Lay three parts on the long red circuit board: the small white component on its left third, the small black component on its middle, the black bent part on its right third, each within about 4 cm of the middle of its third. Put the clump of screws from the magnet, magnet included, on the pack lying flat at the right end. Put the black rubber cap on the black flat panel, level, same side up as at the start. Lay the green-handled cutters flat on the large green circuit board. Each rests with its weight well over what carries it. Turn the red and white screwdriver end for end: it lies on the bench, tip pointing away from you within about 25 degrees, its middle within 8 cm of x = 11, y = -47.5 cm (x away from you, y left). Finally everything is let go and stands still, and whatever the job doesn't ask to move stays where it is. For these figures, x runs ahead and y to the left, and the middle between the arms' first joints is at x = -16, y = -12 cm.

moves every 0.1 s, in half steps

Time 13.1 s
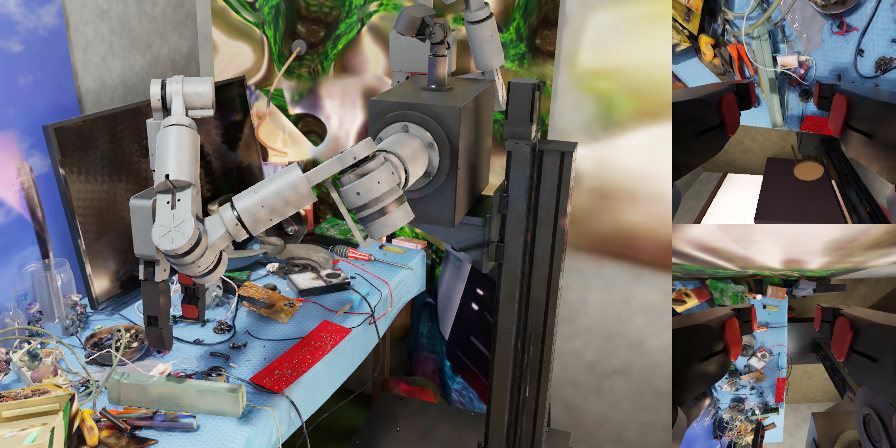C520 R561630794502600495591496459106e569528733 L425679599502600499538501593106e438615554

R492508497500506500500
R487516499502514499500
R484518498502518499500
R485518500502516499500
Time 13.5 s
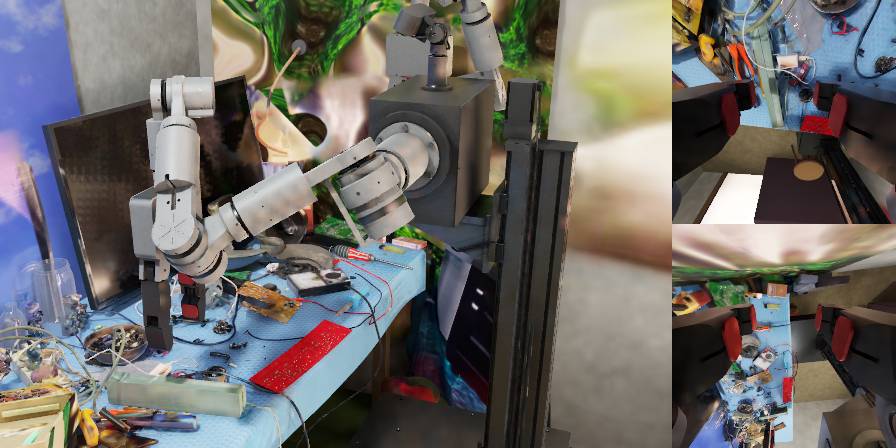C520 R558634792501600494587496451106e566529732 L425679599502600499538501593106e438615554

R489514500502514499500
R488514498504514498500
R484518498504516498500
R482518499502516499500
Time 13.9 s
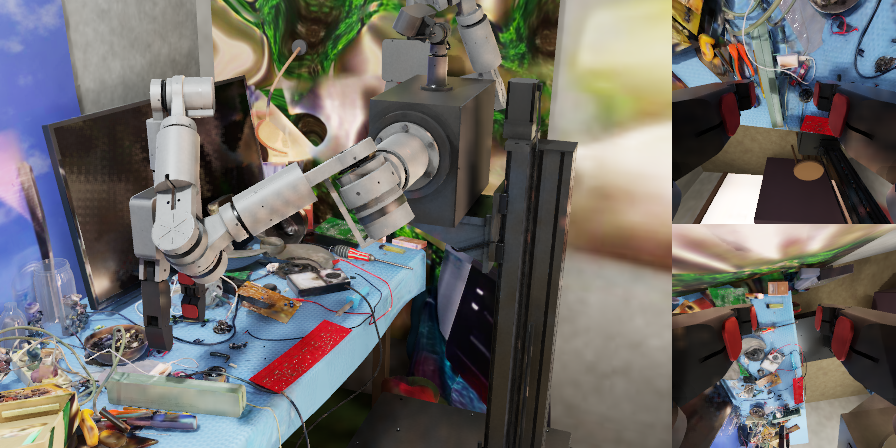C520 R554637791501600495582496442106e563531729 L425679599502600499538501593106e438615554

R485518500502516499500e498502496
R489516500502514499500e507500495
R487514501502514499500
R485516500502516499500
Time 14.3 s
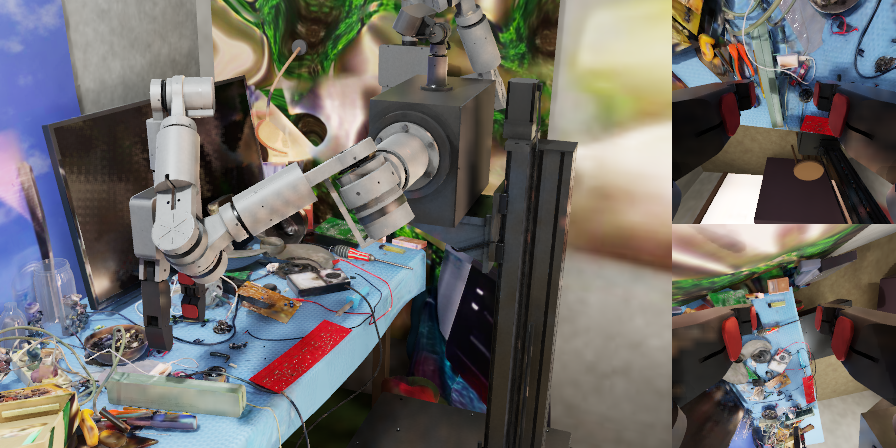C520 R551640790500600495576496435106e563531728 L425679599502600499538501593106e438615554

R484518498502516499500
R485518500504516498500e506500493
R487516501504512498500e516494498
R485514500502512499500
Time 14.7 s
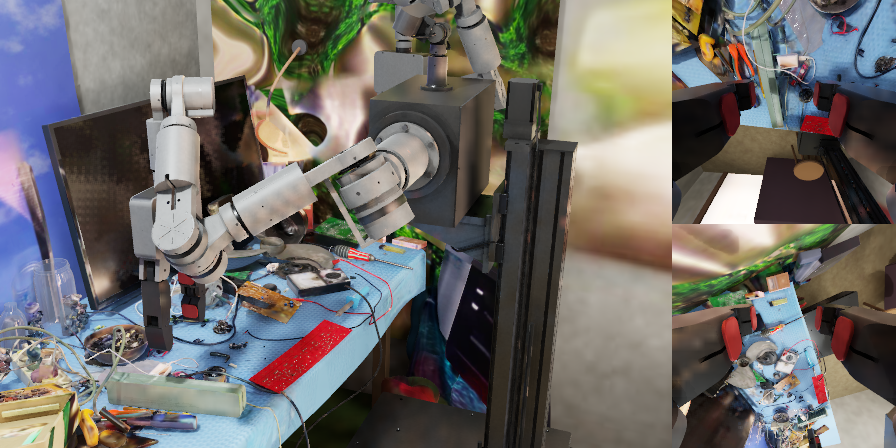C520 R547645788501600495568496427106e563532727 L425679599502600499538501593106e438615554

R485516500502516499500
R484518498502516499500
R484520498502516499500e509494501
R487516501502514499500e515490505
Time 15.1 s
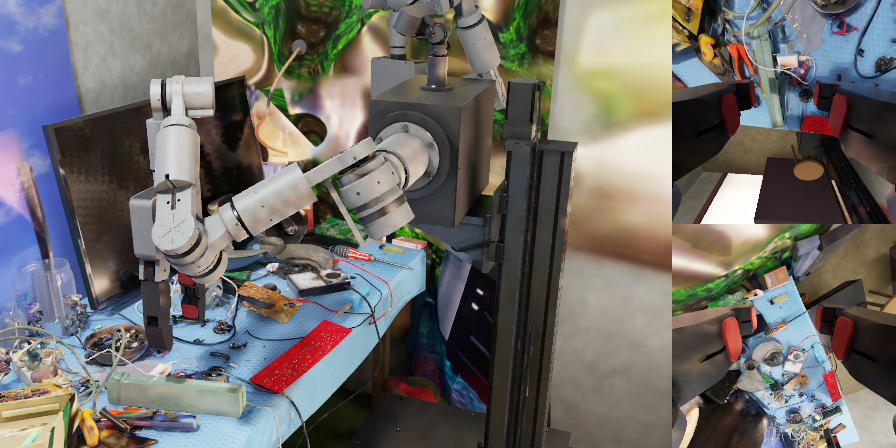C520 R543649786500600495559496419106e562532726 L425679599502600499538501593106e438615554

R485514500502514499500
R485516500502516499500
R483518500502516499500e505496502
R483518500502516499500e513492505
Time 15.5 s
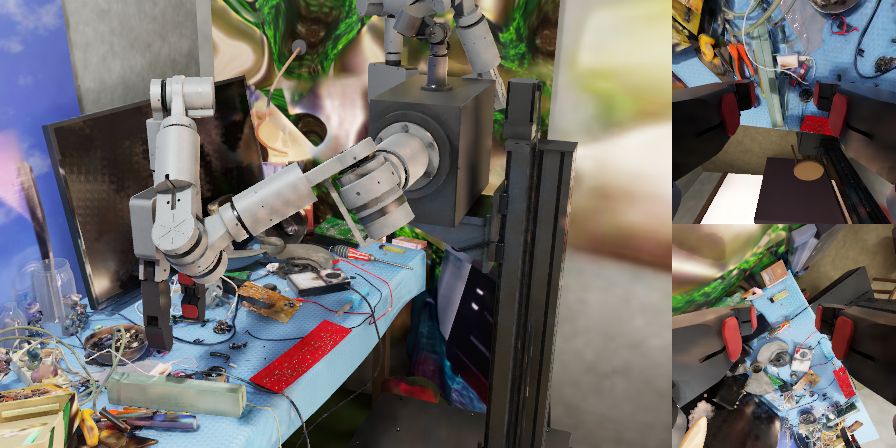C520 R539653785500600495550496413106e563532726 L425679599502600499538501593106e438615554

R486514502502512499500
R487516501504514498500
R485518500504516498500e505496502
R483518500502516499500e510490509
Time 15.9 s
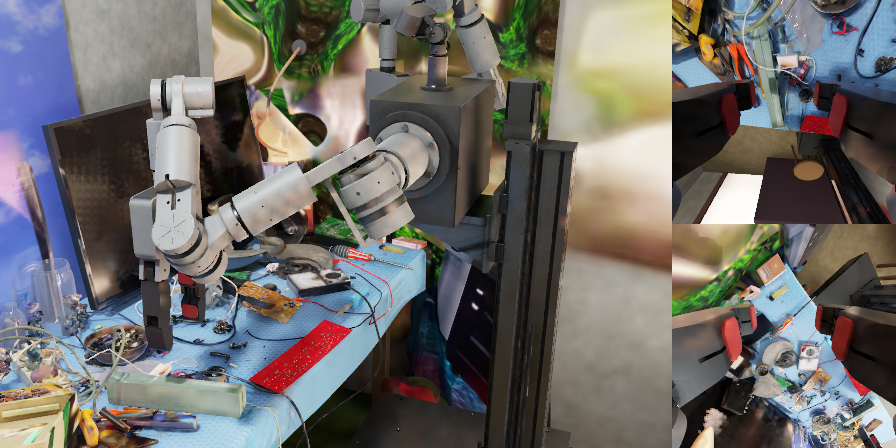C520 R536657783500600496540496409106e563532726 L425679599502600499538501593106e438615554

R483518500503516501500
R486516502502514499500
R486514502502512499500e502494510
R485518500502514499500e509490511
